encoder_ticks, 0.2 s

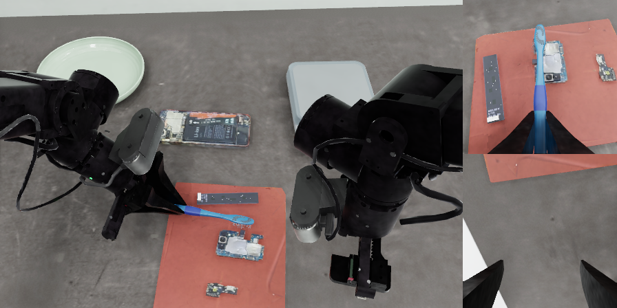R joints 44 82 62 -68 2 -30, 180 -146 91, -1 0 -100, 95 -30 -1, 66. L joints -19 103 66 -43 45 84, 285 72 61, -16 -70 -69, -96 27 -5, 9. Camera -75 21 612, 63 -5 -78, -7 -100 0
2554,2983,2749,1274,2068,1712,66,1832,3223,2805,1562,2566,3003,9

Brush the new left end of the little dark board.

2483,2922,2751,1210,2070,1635,88,1800,3220,2822,1660,2550,2839,0
